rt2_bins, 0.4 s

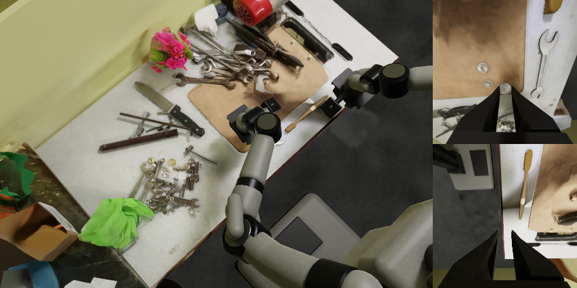R 332 -279 123, 0 0 -100, 100 -2 0, 24. L 467 -22 41, 0 -1 -100, -99 11 0, 22. Camera 240 294 1238, 21 -19 -96, -67 -74 0

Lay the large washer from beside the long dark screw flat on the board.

0 128 128 128 128 128 128 184 128 130 116 129 128 129 206
